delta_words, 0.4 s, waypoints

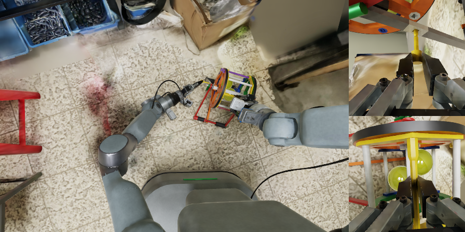R 334 809 123, -10 87 47, 23 -44 87, 8. L 222 966 218, 85 9 52, -3 99 -13, 12. Camera 1105, 9 100 5, 100 -9 0

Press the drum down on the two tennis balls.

R right 0 close 8 L right 13 near 5 tipaway 0 close 12
